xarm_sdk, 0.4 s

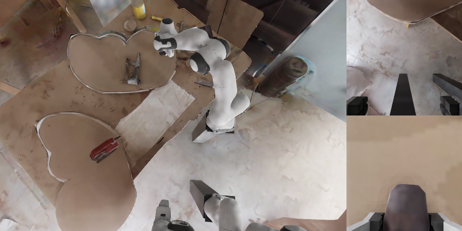R 437 -820 106, 12 10 -99, 66 -76 0, 46. L 331 302 305, -1 -1 -100, 0 -100 1, 78. Camera 304 2 1289, 2 -25 -97, -100 -7 0
right.set_servo_cartesian([437.3, -820.2, 106.1, 179.9, -9.3, 40.9])
right.set_gripper_position(497)
left.set_servo_cartesian([330.7, 301.8, 305.0, 179.5, 0.6, 0.2])
left.set_gripper_position(850)

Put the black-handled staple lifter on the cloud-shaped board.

right.set_servo_cartesian([498.7, -793.7, 106.4, 180.7, -10.4, 65.4])
right.set_gripper_position(0)
